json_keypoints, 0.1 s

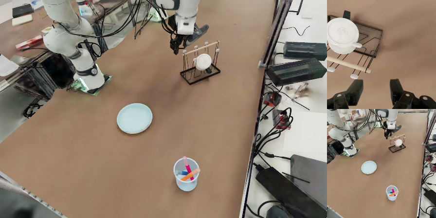R 552 191 241, -26 27 -93, -40 -90 -16, 46. Camera 889 -582 738, -36 56 -75, 89 43 -11
{"arm": {"points": [584.0, 158.4, 352.5, 565.6, 221.2, 246.6, 539.4, 161.4, 236.4]}}

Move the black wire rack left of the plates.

{"arm": {"points": [613.2, 215.0, 365.8, 583.2, 267.5, 257.1, 588.5, 203.1, 244.4]}}
